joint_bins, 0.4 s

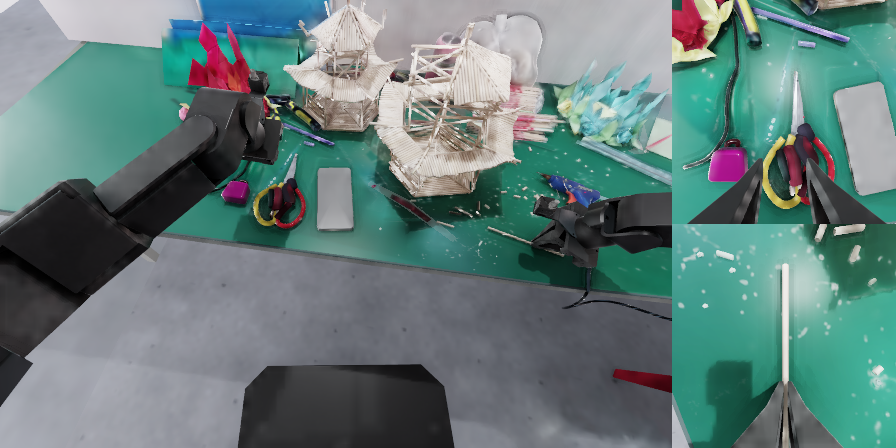R joints -23 61 46 -79 -32 43 29, 478 -380 14, 24 28 -93, 90 -43 10, 3. L joints 39 -28 -51 93 41 34 -75, 620 156 124, 43 -9 -90, -21 -98 0, 33. Torso joints 69. Base. Camera 217 26 550, 50 0 -87, -1 -100 0

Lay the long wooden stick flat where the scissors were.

128 125 127 125 129 128 127 60 129 128 127 128 129 129 129 87 128 128 128 128
